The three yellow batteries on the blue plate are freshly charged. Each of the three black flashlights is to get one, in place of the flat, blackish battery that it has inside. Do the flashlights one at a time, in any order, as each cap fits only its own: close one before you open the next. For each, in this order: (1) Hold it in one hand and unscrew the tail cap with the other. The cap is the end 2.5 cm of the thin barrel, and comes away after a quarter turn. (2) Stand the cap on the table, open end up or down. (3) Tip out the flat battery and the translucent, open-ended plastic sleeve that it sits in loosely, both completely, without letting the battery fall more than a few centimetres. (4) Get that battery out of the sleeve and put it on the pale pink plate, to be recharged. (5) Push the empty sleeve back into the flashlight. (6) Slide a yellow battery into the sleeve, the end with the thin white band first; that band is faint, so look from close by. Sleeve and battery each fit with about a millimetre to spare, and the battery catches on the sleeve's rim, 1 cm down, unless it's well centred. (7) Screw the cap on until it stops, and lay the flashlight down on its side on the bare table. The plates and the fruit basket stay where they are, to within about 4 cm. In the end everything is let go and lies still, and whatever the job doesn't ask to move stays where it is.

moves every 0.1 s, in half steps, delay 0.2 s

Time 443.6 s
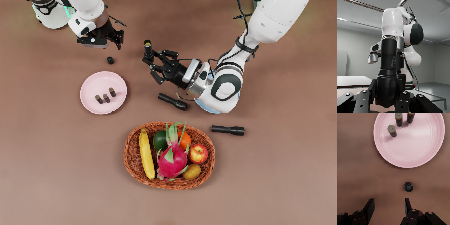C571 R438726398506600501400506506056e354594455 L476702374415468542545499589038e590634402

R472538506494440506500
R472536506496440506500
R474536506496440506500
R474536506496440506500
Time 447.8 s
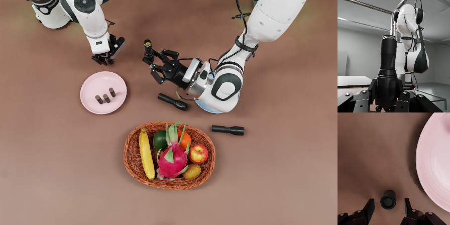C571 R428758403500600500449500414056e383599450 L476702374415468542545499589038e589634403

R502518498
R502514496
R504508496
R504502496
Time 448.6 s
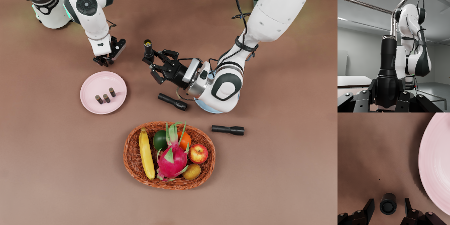C571 R428761403500600500449500414056e387600450 L476702374415468542545499589038e589634403

hold
hold
hold
R500500502500498500460
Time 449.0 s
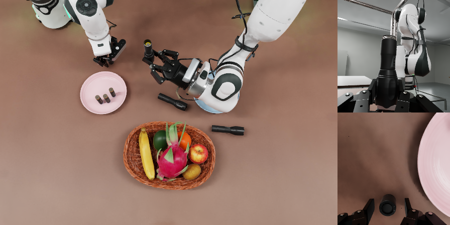C571 R428761402500600500449500414056e387600449 L476702374415468542545499589038e589634403

R500500502500498500460
R500500502500500500460
R498500502500500500464
R498500502500500500473
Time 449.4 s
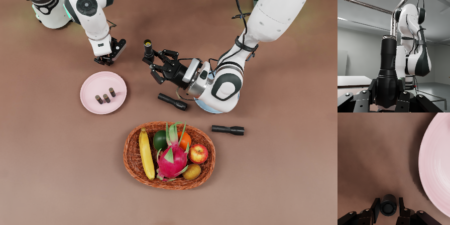C571 R428761402500600500449500414032e387600449 L476702374415468542545499589038e589634403

R498500502500500500473
R498500502500500500473
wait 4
R498470502500498500490
R498438502500496500490
R502404502500490500490
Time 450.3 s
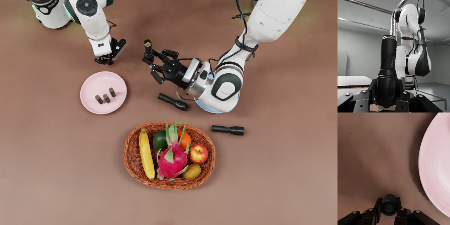C571 R428761402500600500449500414028e386600449 L476702374415468542545499589038e589634403

R512374506502488496490
R528354508504480492490
R536344502504474490490
R550346486504468492490
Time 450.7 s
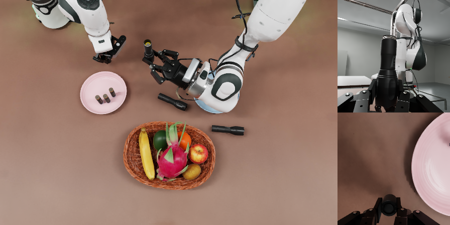C571 R428752400495600499456497410028e376597450 L476702374415468542545499589038e589634403

R558352472500464494490
R568362460498460496490
R574372454496458498490
R580378452496458500490
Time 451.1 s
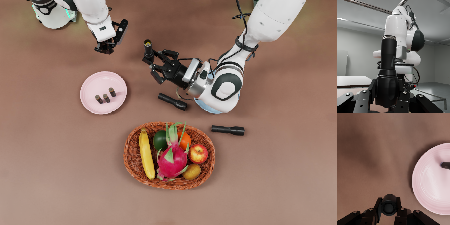C571 R435731399499600502470501404028e358595451 L476702374415468542545499589038e589634403

R584380454498458500490
R588380456500460500490
R590384456502460502490
R592388452500460502490
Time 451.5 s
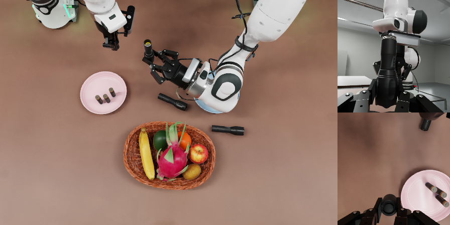C571 R446712391500600500492500400028e356595452 L476702374415468542545499589038e589634403

R596392450500460504490
R598394448500460504490
R600394448500462504490
R600394446500462504490
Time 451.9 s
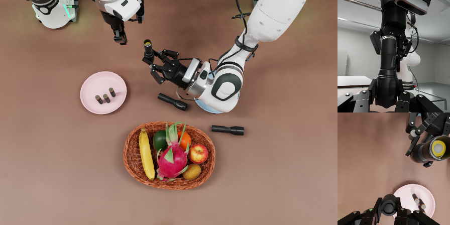C571 R457694385501600500514500401028e362595451 L476702374415468542545499589038e589634403

R600394444498462504490
R582426452498470504490
R562460460498480504490
R542488468500488502490
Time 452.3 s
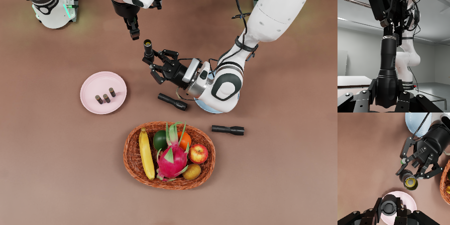C571 R470678379501600500534500406028e374596451 L476702374415468542545499589038e589634403

R530502476500492502490
R524500480
R524496482502496500490
R522492484
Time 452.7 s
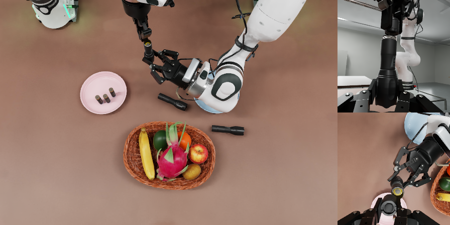C571 R476676375499600499541499409028e382599450 L476702374415468542545499589038e589634403

R518492488
R514492490
R512494494
R510494494
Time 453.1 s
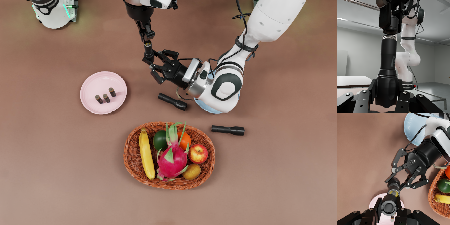C571 R477676374499600499543500410028e385599450 L476702374415468542545499589038e589634403

R508492494
R508494494
R506496494
R502500496
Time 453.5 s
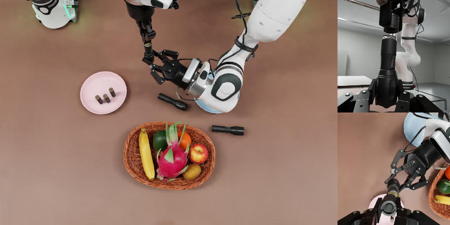C571 R478676374500600500543500410028e386600449 L476702374415468542545499589038e589634403

hold
hold
hold
hold
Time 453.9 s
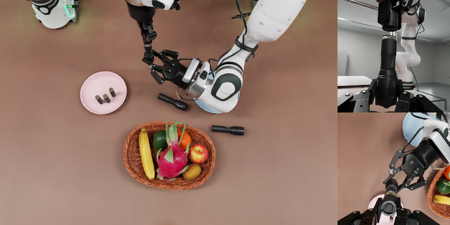C571 R479676373499600500542500409028e387600449 L476702374415468542545499589038e589634403

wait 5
R500506502500498500490
R500514502
R500520502
R500526502
R502526500
R504528500
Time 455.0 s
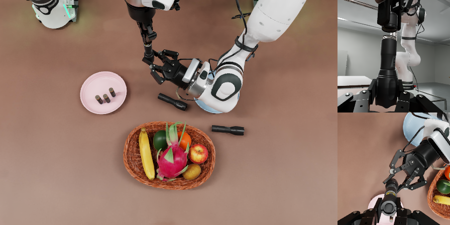C571 R479676373499600500543501410028e387600449 L476702374415468542545499589038e589634403

R506528498
R504528498
R504528498
R502524500
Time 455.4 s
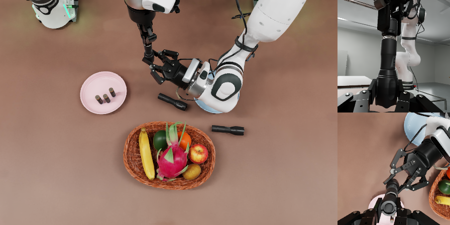C571 R478679373499600500543501410028e388601449 L476702374415468542545499589038e589634403

R502520500
R502516500
R502514500
R502514500500514500490
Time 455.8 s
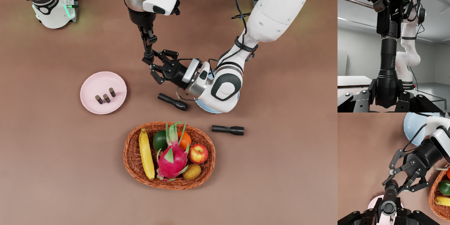C571 R479680373499600500543501410028e388601449 L476702374415468542545499589038e589634403

R502514500500532500490
R502514500500548500490
R502514500500556500490
R502514500500558500490
R502514500498560500490
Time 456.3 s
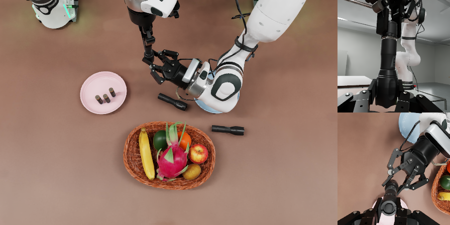C571 R479680373499600501530501405028e388601449 L476703374415468542545499589038e589634403

R502512498498560500490
R502512498498560500490
R500510500500560500490
R500510500500560500490
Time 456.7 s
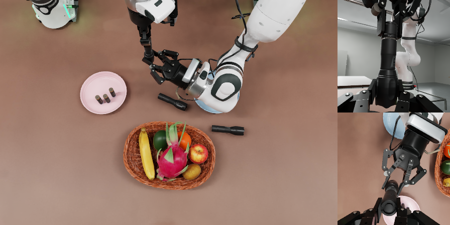C571 R479681373499600501502501400028e388601449 L476702374415468542545499589038e589634403

R502510500500560500490
R502508500498560502490
R502508500498590502490
R502508500498620502490
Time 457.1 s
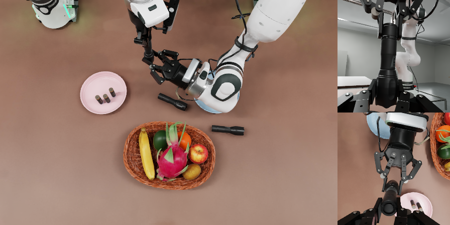C571 R479681373500600501473501404028e388601449 L476702374415467542545499589038e589634403

R502508500498644502490
R502508500498648502490
R502508500498610502490
R500508500498614500490
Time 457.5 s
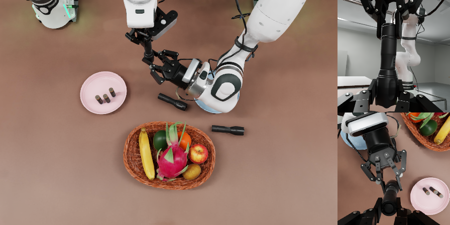C571 R479681373499600501424500434028e388601449 L476702374415468542545499589038e589634403

R500508500498626500490
R500508500498640500490
R500506500498608500490
R500508500500614500490
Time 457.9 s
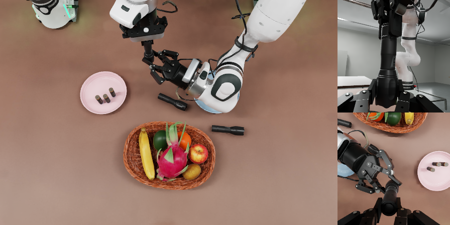C571 R479681373499600501400499491028e388601449 L476702374415468542545499589038e589634403

R498508500500582500490
R498508498498556498490
R498508498498530498490
R498508498498520498490
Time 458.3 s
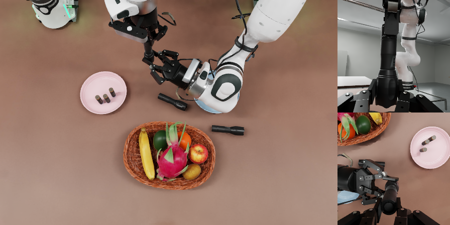C571 R479681373499600501407498537028e388601449 L476702374415467542545499589038e589634403

R496506498498516498490
R496506498498514498490
R496506498498510500490
R496504500500506500490
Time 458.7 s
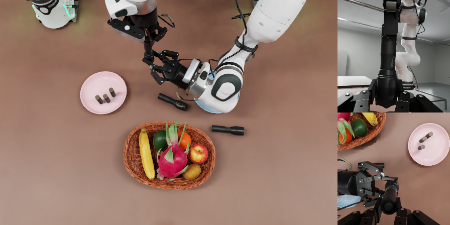C571 R479681373499600501410499544027e388601450 L476703374415468542545499589038e589634403

R494502500 L498496502
R494502500 L498494502
R494502500 L498494502
R496502500 L498494502
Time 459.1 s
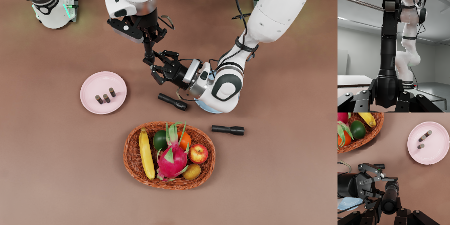C571 R479682373499600501412499547027e388601450 L476703374415468542544498590038e589634403

R496500500 L498494502
R496500500 L498494502
R496502500 L498494502
R496502500 L498494502
R496502500 L498494502
L498494502
L498494502
R496502500500498502531 L498496502
R498502498500498502531 L500496502
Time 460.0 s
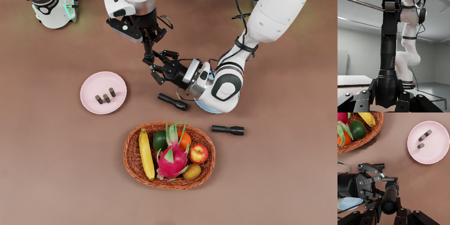C571 R479682373500600501412500548027e388601450 L476703374415468542545498590038e589634403

R498502498500498502531 L500496500
R500500498498498500521 L500504498
R508492498498498498507 L504518494
R512488500 L506526492
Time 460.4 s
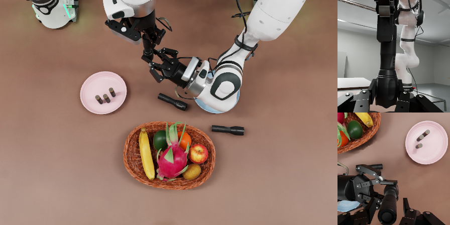C571 R477683373499600502412498548054e388601450 L475700375416466543546500589038e589633403

R512488500 L506526494
R510488500 L504524494
R508490500 L502518496
R504492500 L500510498
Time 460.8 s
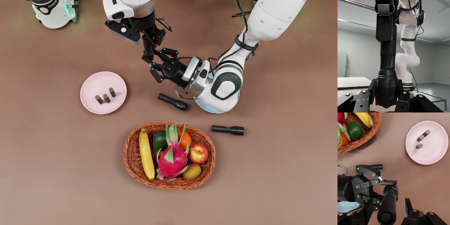C571 R478683373499600501412499548058e388601450 L476701375415467542545499589038e590633403

R502496500 L498504498
hold
R498470500 L496498498
R498440500 L496498498
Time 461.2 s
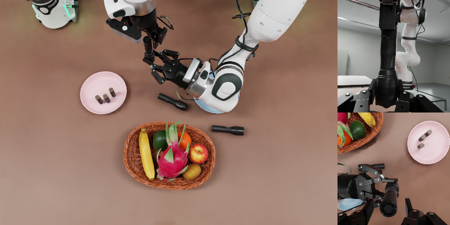C571 R479682373500600501412500548058e388601450 L476703374415468542545498589038e590633403

R496428502 L496498498
R492414500
R490408498
R490420498
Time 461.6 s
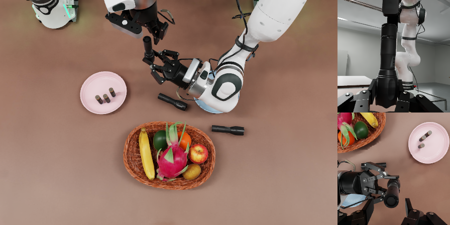C571 R480675373501600501412501547058e387600450 L476702374415468542544498590038e590633403

R490448496
R492476496
R492496498 L508518506492502486490
R492504498500502506500 L520534506484502472490
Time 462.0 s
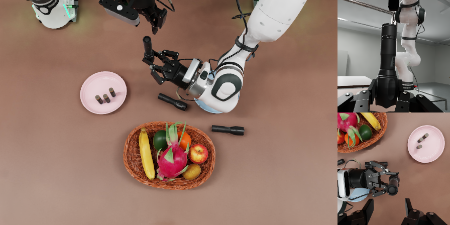C571 R480663373502600501412501547058e386600449 L476702374415468542544499590038e589633403

R494506498500502506500 L530546508478502458490
R494506498 L538542510476500452490
R496504498 L544536516476500448490
R498502496 L548532522478500446490
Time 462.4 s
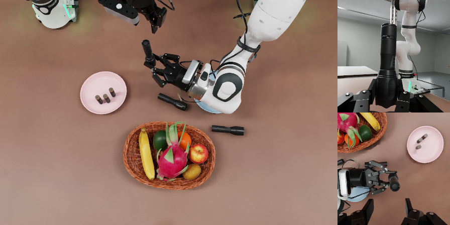C571 R479663373501600501411501546058e386600449 L477710373412481544545500589038e589632404

R500502496 L550532526478500444490
R502502496 L552534526478498444490
R504502496 L552536524480498446490
R504502498 L554538524480498446490
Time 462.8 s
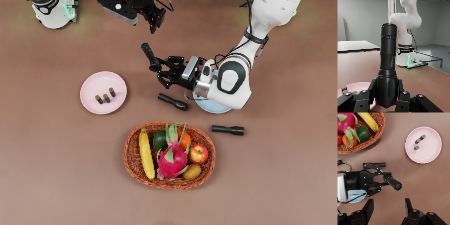C571 R478663373500600501412499547058e387600449 L481718373411510545545502589038e590623411

R504502498 L554538524480498446490
L556538522480496448490
L556538522480496448490
L556538522480496448490
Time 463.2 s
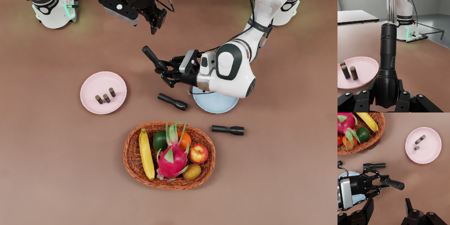C571 R479663373499600500412499547058e387601449 L486726374418539542546502589038e589616419

L556538520480496448490
L556536520480494448490
L556536518478494450490
L558538518478494450490
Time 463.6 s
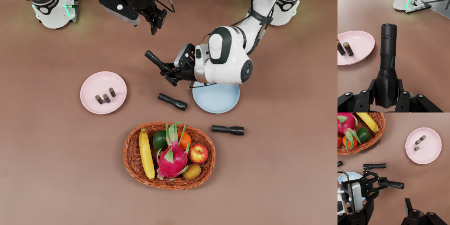C571 R479663373499600500412499547058e388601449 L492734376431564535547502588038e588612426

L558538518478494450490
L558538516478494450490
L554538514478494450490
L552540514478494452490
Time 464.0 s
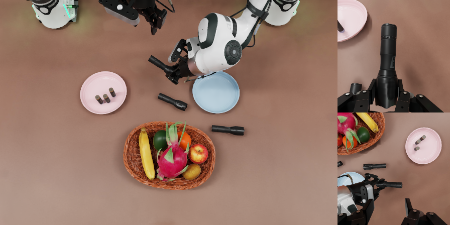C571 R479663373499600500412499547058e388601449 L497742377451583525547501588038e585610432

L548546512482494460490
L544552508486494470490
L538544504490494480490
L534546498494494488490
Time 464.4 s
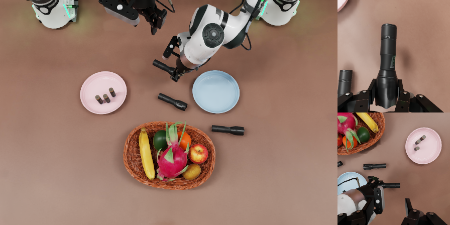C571 R479663373499600500412499547058e388601449 L502748379471594515547500588038e582610437

L528540496496494492490
L524536496498494494490
L520530498500494496490
L514526500
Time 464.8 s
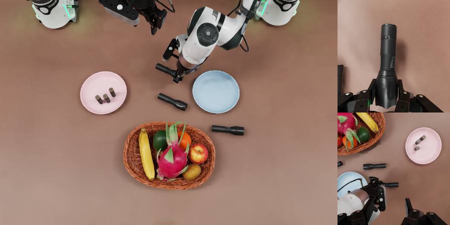C571 R479663373499600500412499548058e388601449 L505755379476596512547501588038e578612437

L510522500
L506516500
L504516502
L500518502
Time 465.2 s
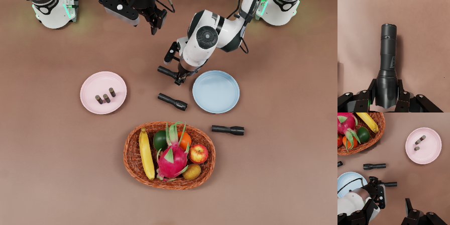C571 R479663373499600500412499548058e388601449 L507759379478597511547500588038e576614436

L500516502
L498512500
L498508500502496504490
L500504500502496504490
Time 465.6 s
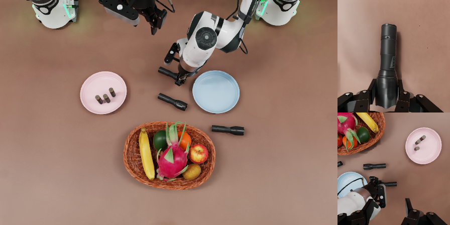C571 R479663373499600500412499548058e388601449 L507761379479597511547500588038e575615435

L500504500502496504490
L502504500502494504490
L502504500502494504490
hold
hold
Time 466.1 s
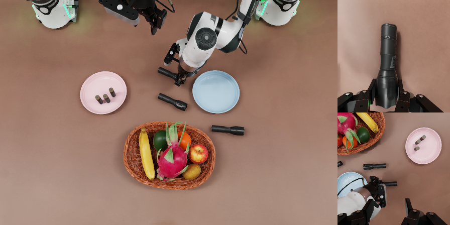C571 R479663373499600500412499548058e388601449 L506762379478597511546500589038e575615435

hold
hold
L504500502
L504500502
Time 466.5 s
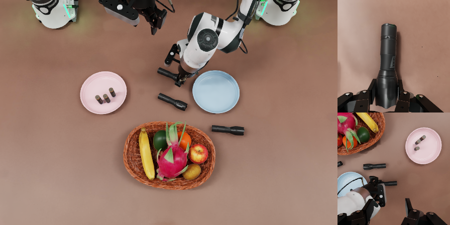C571 R479663373499600500412499548058e388601449 L506762379477597511545500590038e575615435

L504500502
L504500502500502500522
L504500502500502500522
L504500502500500498522
L502500502500500498516
